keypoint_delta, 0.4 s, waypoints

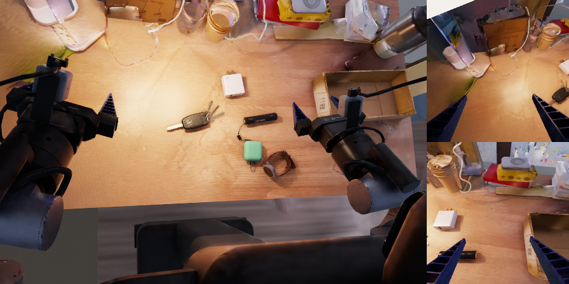R 418 740 203, -16 58 80, 98 -1 21, 103. L -107 629 174, 19 61 77, 97 1 -25, 103. Camera 862, 21 97 13, 98 -22 0

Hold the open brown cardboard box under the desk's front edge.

R517487503530503515513526470
